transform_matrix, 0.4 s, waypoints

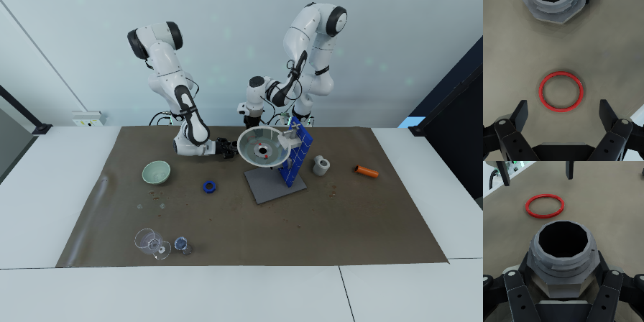R 327 -38 17, -34 84 -42, 93 37 -1, 67. L 251 61 48, -1 1 -100, -84 -55 0, 86. Camera 1044 -33 878, -59 3 -81, 2 100 2
right matrix: -0.150 0.930 -0.336 0.327 0.395 0.368 0.842 -0.038 0.907 -0.006 -0.422 0.017; gripper: 0.067
left matrix: 0.549 -0.836 -0.005 0.251 -0.836 -0.549 0.011 0.061 -0.012 -0.001 -1.000 0.048; gripper: 0.086

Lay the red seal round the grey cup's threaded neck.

right matrix: -0.149 0.930 -0.336 0.327 0.395 0.367 0.842 -0.037 0.907 -0.007 -0.422 0.017; gripper: 0.027
left matrix: 0.577 -0.817 -0.001 0.250 -0.817 -0.577 0.003 0.068 -0.003 -0.001 -1.000 0.026
